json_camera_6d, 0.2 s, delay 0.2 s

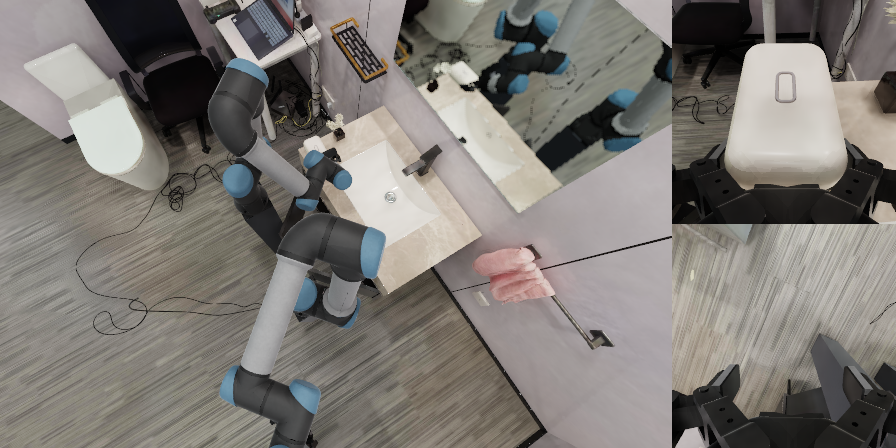R -116 587 911, 0 30 95, -81 -56 18, 85. L -71 -299 1425, -35 -46 82, 89 -44 13, 80. Camera 1848, 0 -30 -96
{"right": {"position": [-0.116, 0.587, 0.911], "rotation": [-0.583, 0.775, -0.243, -0.812, -0.555, 0.177], "gripper": 0.085}, "left": {"position": [-0.071, -0.299, 1.425], "rotation": [-0.296, -0.771, -0.564, 0.891, -0.436, 0.129], "gripper": 0.080}}

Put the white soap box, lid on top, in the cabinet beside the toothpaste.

{"right": {"position": [-0.116, 0.587, 0.911], "rotation": [-0.584, 0.775, -0.242, -0.812, -0.557, 0.176], "gripper": 0.085}, "left": {"position": [-0.102, -0.289, 1.393], "rotation": [-0.295, -0.773, -0.562, 0.891, -0.434, 0.130], "gripper": 0.070}}
